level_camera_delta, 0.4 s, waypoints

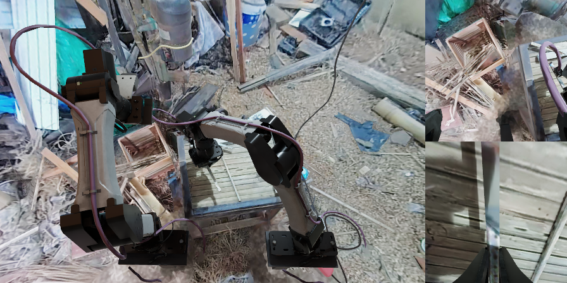R -26 814 412, 4 100 -5, 91 -2 42, 7. L -227 554 434, 1 89 46, 100 0 -2, 90. Camera 869, -1 85 53, 100 1 0

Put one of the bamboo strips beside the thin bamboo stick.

R486511494506531505493
